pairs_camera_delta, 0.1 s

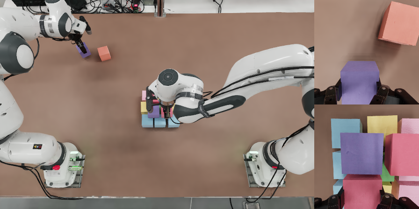R 49 27 981, 2 36 93, -4 -93 36, 53. L -465 -348 1164, 0 36 93, 52 80 -31, 54. Camera 1035, 0 -35 -94

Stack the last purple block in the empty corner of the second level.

R: position x=+1 y=+0 z=-2 rotation rx=+1.0 ry=-0.5 rz=+1.7 grip=-40 | L: position x=+13 y=-7 z=-55 rotation rx=+0.2 ry=-0.2 rz=-0.1 grip=-40
